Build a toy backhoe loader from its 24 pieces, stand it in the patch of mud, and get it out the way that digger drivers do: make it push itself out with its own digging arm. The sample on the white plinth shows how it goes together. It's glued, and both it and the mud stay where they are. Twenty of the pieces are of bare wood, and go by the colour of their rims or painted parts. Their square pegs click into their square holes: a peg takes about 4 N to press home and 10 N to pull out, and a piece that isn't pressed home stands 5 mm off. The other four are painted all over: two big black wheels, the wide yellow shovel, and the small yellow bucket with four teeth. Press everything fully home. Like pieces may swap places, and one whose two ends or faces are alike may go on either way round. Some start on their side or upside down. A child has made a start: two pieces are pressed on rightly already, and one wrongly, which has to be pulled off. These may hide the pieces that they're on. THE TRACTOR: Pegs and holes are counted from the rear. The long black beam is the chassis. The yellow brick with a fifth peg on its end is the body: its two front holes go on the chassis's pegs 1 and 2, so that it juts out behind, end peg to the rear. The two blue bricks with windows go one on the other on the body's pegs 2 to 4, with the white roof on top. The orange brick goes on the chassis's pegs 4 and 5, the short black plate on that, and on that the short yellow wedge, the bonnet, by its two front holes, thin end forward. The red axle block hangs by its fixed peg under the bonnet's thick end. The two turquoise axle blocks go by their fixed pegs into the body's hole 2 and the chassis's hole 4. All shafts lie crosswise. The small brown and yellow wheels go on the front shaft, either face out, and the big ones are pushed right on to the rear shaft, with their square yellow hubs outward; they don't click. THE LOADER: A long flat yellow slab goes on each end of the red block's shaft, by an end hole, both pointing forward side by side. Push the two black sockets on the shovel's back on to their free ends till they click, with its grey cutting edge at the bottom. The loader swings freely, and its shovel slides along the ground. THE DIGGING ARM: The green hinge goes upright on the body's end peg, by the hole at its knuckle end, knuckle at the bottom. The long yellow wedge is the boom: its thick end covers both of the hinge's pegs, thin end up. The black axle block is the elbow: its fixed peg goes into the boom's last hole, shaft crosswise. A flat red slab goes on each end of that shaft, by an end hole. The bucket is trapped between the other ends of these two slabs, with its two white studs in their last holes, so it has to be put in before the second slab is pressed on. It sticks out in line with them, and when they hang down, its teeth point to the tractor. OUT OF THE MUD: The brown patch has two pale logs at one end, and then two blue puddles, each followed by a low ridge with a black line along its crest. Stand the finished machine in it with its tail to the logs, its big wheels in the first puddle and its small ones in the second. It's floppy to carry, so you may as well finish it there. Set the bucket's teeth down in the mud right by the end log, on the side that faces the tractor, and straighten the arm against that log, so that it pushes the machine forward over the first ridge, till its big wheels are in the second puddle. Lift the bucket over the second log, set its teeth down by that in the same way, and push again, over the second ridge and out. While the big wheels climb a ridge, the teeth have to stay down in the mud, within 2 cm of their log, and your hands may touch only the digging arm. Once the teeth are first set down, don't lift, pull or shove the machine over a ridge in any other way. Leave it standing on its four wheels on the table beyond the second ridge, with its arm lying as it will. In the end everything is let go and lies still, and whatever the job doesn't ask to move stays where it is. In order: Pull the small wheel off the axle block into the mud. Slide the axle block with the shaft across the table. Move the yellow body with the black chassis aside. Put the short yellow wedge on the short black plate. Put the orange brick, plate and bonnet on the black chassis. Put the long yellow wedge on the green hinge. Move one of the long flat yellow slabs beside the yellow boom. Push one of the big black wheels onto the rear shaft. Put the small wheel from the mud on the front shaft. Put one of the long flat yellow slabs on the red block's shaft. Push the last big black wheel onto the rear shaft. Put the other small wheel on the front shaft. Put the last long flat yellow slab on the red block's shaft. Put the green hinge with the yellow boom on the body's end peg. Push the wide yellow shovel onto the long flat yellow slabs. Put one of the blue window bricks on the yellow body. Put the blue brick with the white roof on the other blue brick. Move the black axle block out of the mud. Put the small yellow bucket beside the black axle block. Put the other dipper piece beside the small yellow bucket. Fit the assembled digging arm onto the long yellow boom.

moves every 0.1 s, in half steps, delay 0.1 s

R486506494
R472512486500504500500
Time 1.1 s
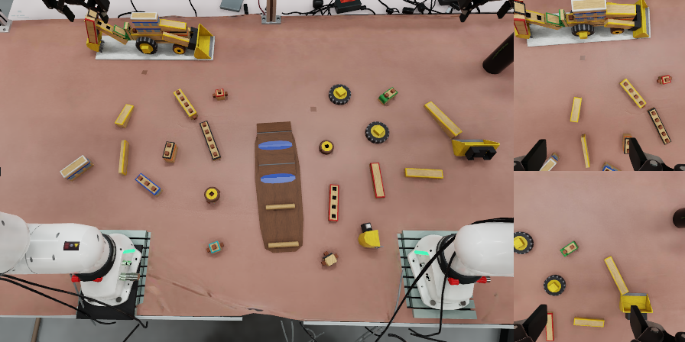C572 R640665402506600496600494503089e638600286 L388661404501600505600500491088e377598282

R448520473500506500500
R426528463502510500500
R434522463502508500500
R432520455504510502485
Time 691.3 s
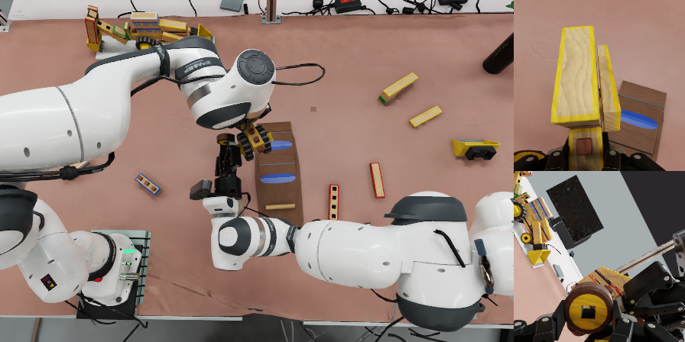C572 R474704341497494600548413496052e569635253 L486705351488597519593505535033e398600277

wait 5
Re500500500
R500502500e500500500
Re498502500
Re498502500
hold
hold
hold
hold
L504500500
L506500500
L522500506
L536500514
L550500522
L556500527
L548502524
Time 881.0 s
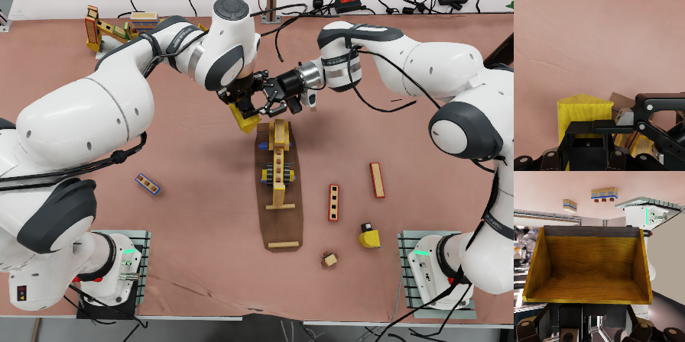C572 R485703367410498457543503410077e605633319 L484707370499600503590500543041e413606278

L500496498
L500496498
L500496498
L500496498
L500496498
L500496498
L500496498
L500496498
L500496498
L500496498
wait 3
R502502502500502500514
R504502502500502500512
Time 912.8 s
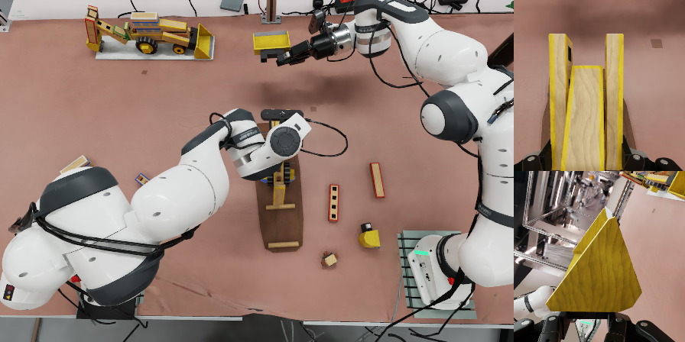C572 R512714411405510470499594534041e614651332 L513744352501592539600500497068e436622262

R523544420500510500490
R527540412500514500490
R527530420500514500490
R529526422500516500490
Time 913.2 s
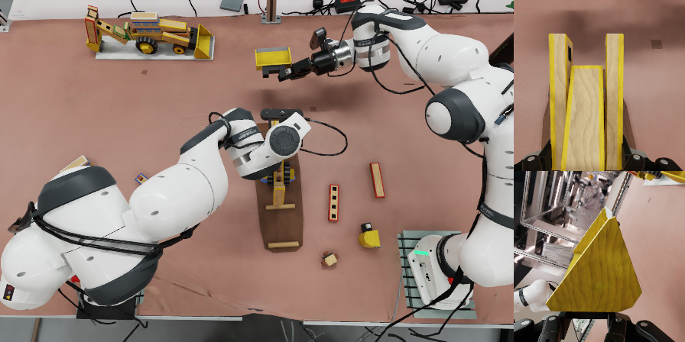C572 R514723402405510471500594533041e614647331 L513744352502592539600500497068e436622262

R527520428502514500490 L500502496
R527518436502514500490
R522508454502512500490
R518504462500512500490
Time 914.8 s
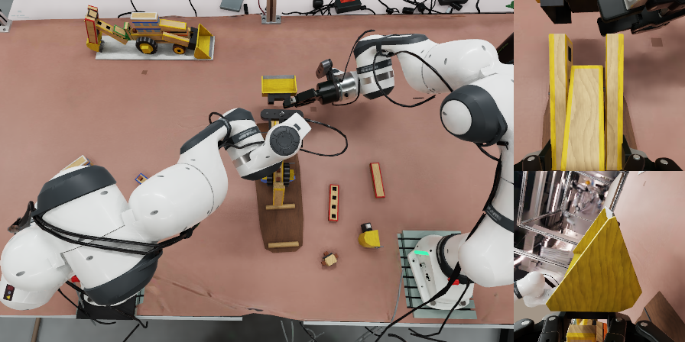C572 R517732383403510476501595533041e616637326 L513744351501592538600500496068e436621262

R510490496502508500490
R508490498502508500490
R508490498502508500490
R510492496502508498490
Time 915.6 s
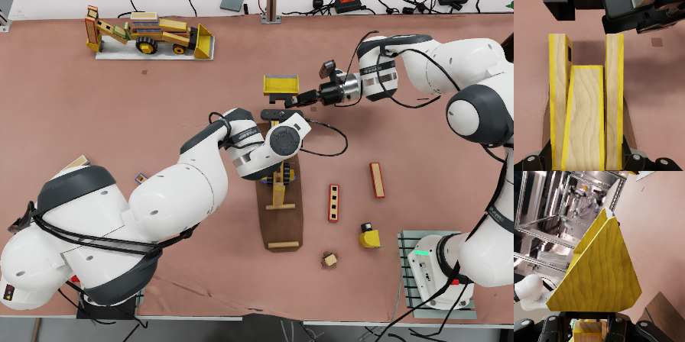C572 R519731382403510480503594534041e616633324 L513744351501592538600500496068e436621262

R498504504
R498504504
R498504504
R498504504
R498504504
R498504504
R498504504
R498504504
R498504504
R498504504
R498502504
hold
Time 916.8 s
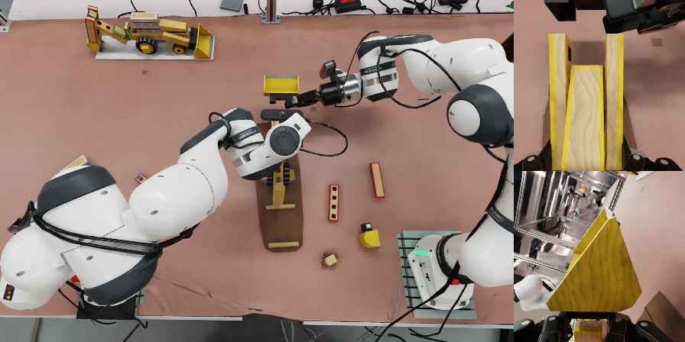C572 R519731382403511480503594534041e616633324 L513744351501592538600500496068e436621262

hold
hold
hold
hold
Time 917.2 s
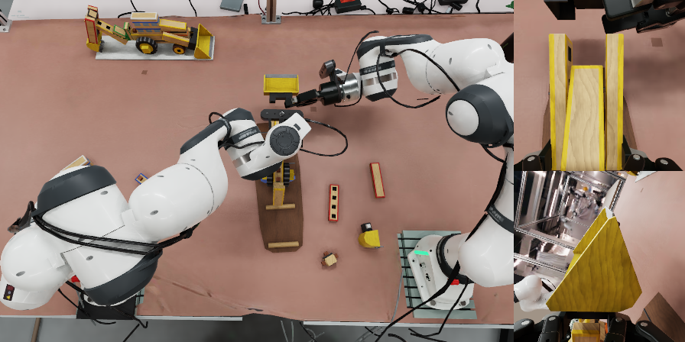C572 R518731383403510480503594534041e616633324 L513744351501592538600500496068e436621262

hold
R498500488500498500490
R494500480502496498490
R494502474
R494502468
R496504466
R500504466
R502504468
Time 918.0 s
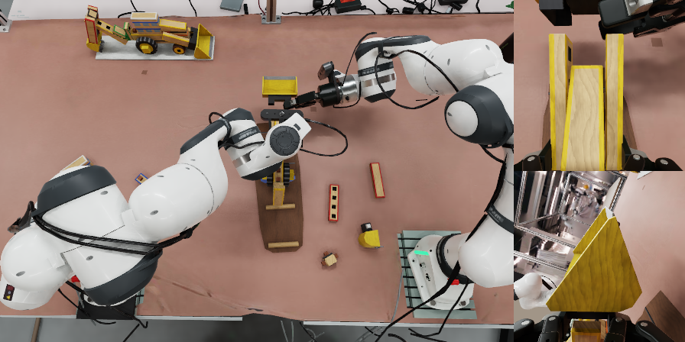C572 R517732381403511479503594535041e616633324 L513744351501592538600500496068e436621262

R502502468
R502500472
R500498474
R502496478
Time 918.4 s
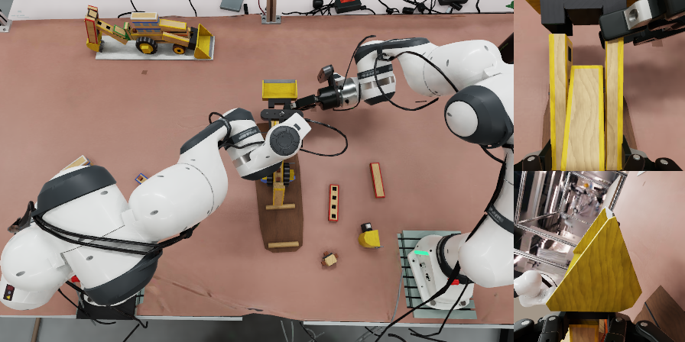C572 R517733379403511478503594535041e615633324 L513744351501592538600500496068e436621262

R502494480
R502494482
R502494482
R502494482
R502492484
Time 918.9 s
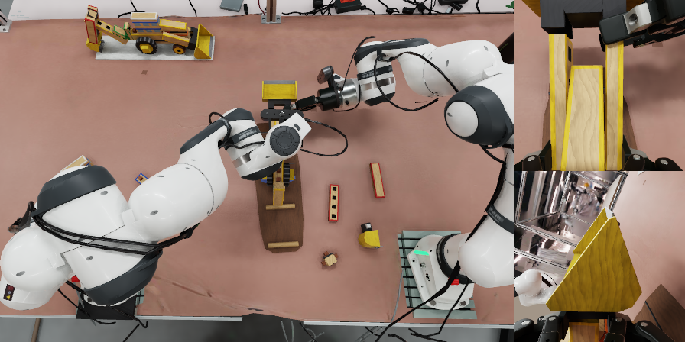C572 R517733378403511478502594535041e615633324 L513744351501592538600500496068e436621262

R502492490
R500492496
hold
hold
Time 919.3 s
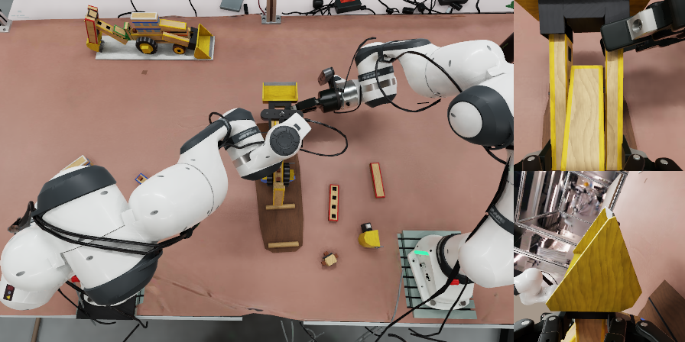C572 R518732376403511478503594535041e615631323 L513744351501592538600500496068e436621262

hold
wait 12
R498504502
R498504502
R498504504
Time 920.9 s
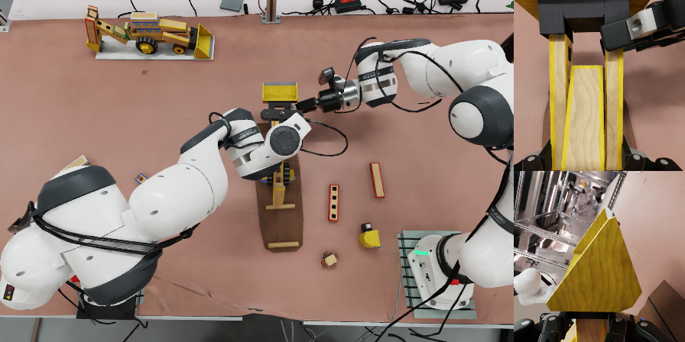C572 R518732376403512479504594535041e615631322 L513744351501592538600500496068e436621262

R498502504
R498502504
R498500502
R498500500
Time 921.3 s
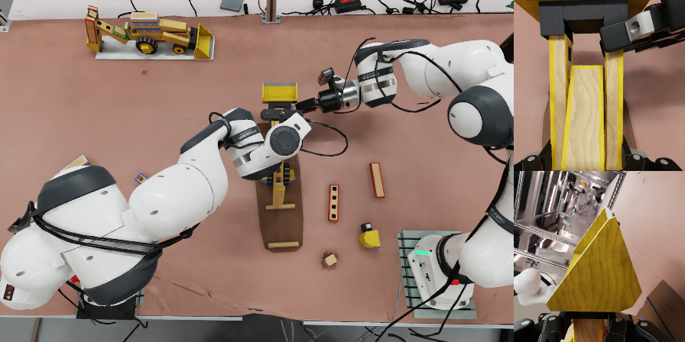C572 R518733376403512479504594535041e615631323 L513744351501592538600500496068e436621262

R500500498
hold
R500502496
R500502496
R500502494
R500502494
R500502494
R502502494
R502502492
R502502492
R502502490
R502502490
R502502488
R502502488
R502502488
R502502488
R502502490
R502502490
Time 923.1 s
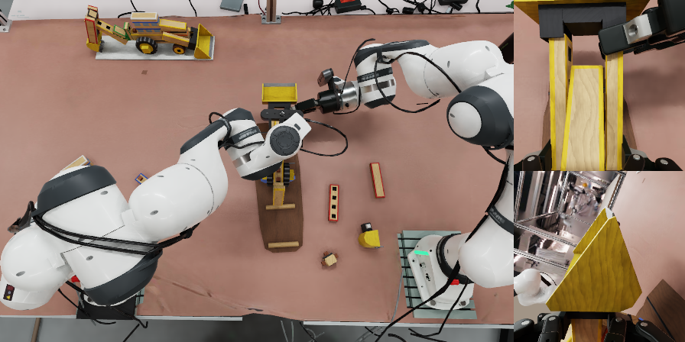C572 R517734375403511479503594535041e615632323 L513744351501592538600500496068e436621262

R502502490
R502500490
R502500492
R500498494
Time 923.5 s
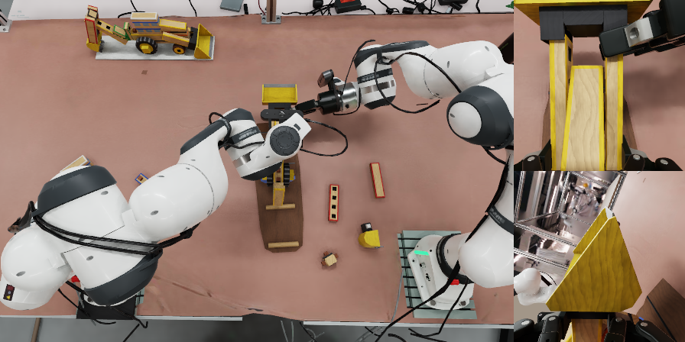C572 R517734375403511479503594535041e615632323 L513744351501592538600500496068e436621262

R500498496
R500498496
hold
hold
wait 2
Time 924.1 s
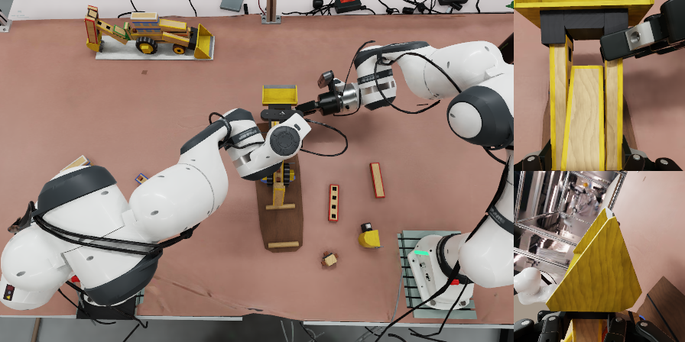C572 R518734374403511479503594535041e615632323 L513744351501592538600500496068e436621262

R500496504
R500496506
R500496506
R500498506
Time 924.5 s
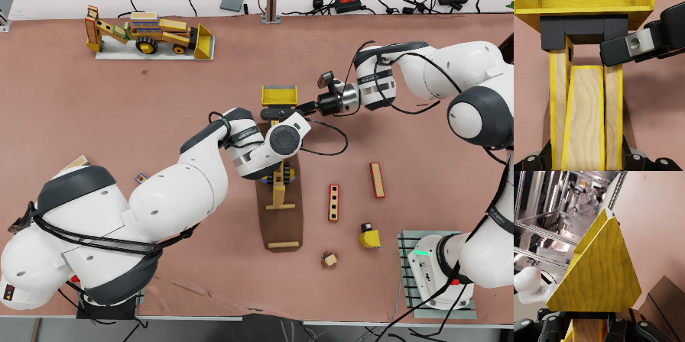C572 R517734373403511478503594535041e615631322 L513744352501592538600500497068e436621262

R502498506
R502500504 L502502498
R502500504 L502502498
R500504496500500498490 L502500502
R500506486500498498490 L502498506502500500490
R500510478 L502496512
R500514470500496498490 L502494516504500500490
R498518462498494498490 L502492520
R498520454498494496490 L502490526
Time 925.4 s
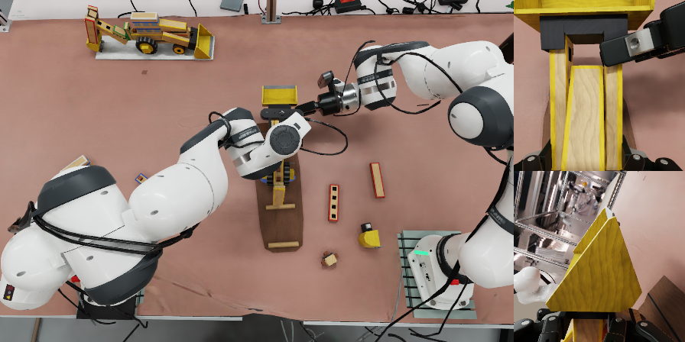C572 R517734373403512479504594535041e615631322 L513744352501592538600500497068e436621262

R499524446498492496490 L502488532506500500490
R497526440498492496490 L504486536508500498490
R497524444500492498490 L504486538508500498490
R499524444500492498490 L504484540508502498490
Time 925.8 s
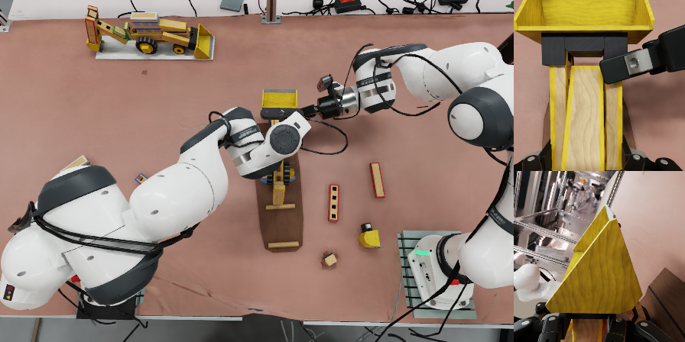C572 R517735370403512478504594534041e615630322 L513744352501592539600500497068e436622262

R499526440500490498490 L504482546508500498490
R497526436500490498490 L503478552510500498490
R497526438500490498490 L503478554510500498490
R497526438500490498490 L503478554510500498490
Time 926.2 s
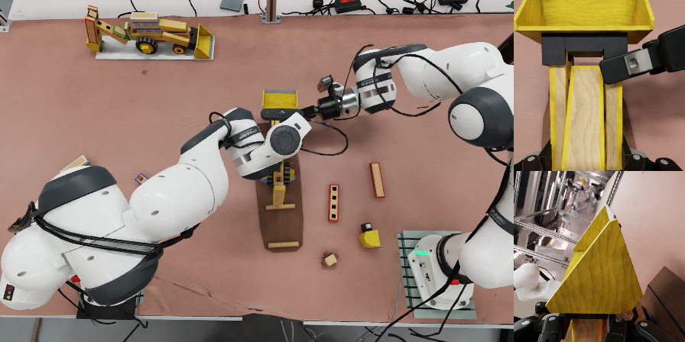C572 R517736370403513478504594535041e615630322 L513744352501592538600500496068e436622262

R497526438500490498490 L503478554510500498490
R497526440498490498490 L503478554510500498490
R496520452500492498490 L502482544508500498490
R496516462500494500490 L502486534506500498490
R496512468 L502488530
R498510474500496500490 L500490524
R498508480500498500490 L500494518504500500490
R498504484 L500496514
R498502490502500500490 L500498508
R498502492 L500498508
R498500496502502502490 L498500504502500500490
R498498500 L498502500
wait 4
R500498500500502502514
R504498502500502502512
R504498500500502502512
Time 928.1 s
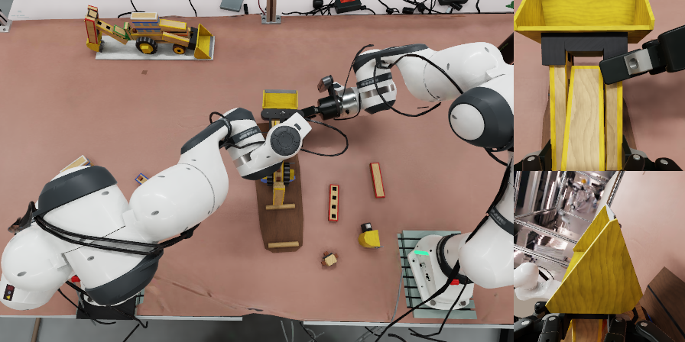C572 R518735370403513478504593536044e615630321 L513744352501592539600500496068e436622262

R504498500498502502507
R514498504
R522498506
R538496510
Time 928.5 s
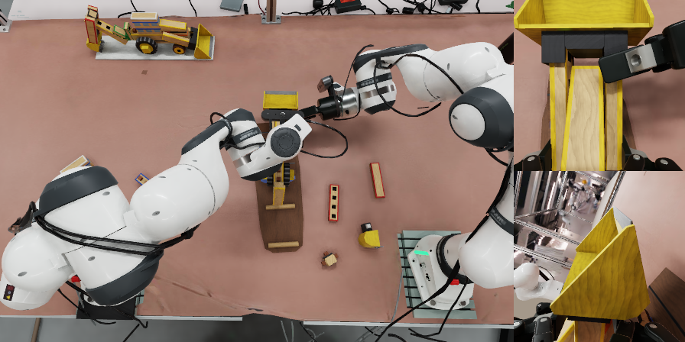C572 R517735370403513478504593536054e615630321 L513744352501592539600500496068e436622262

R548496510
R554496511
R548496504
R544498500
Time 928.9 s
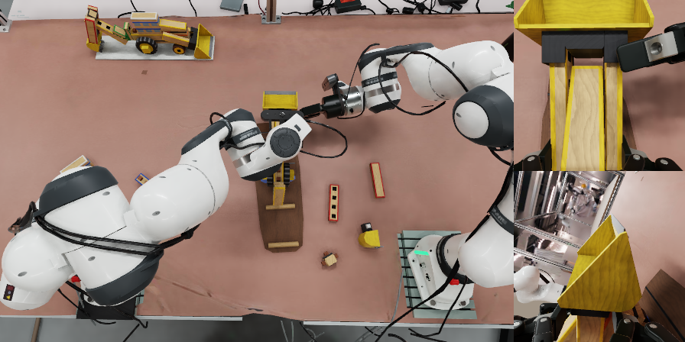C572 R521734372403512480504593535054e617629321 L513744352501592539600500496068e436622262

R538500496
R536500494500494498500
R536502492500494498500
R538500492500492498500
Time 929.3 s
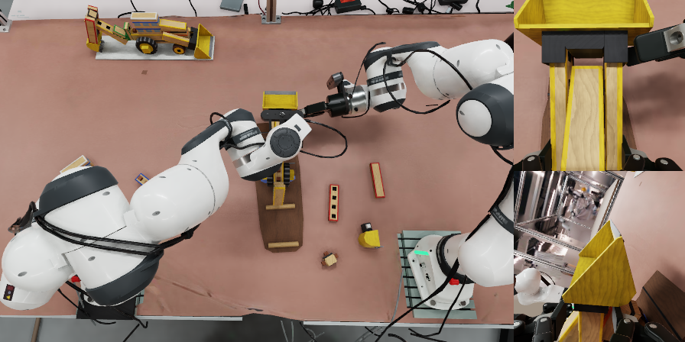C572 R524734373402512482505593535054e618628321 L513744352501592539600500496068e436622262

R538500492498492500500
R532502492498492500500
R528504490498494500500
R522506490498494498500
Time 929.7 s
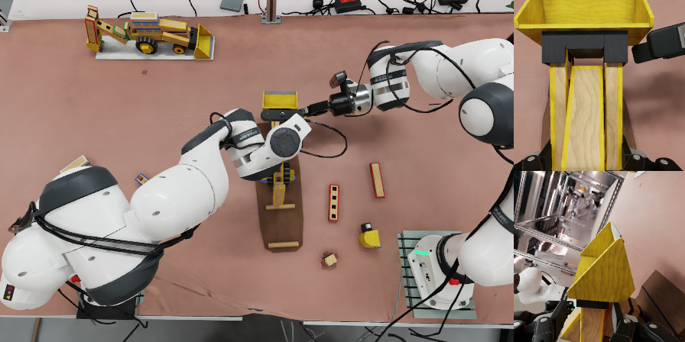C572 R527733374402512482504593536054e619628321 L513744352501592539600500496068e436622262

R520506488498492498500
R518504488498492498500
R518504490498492498500
R516504494
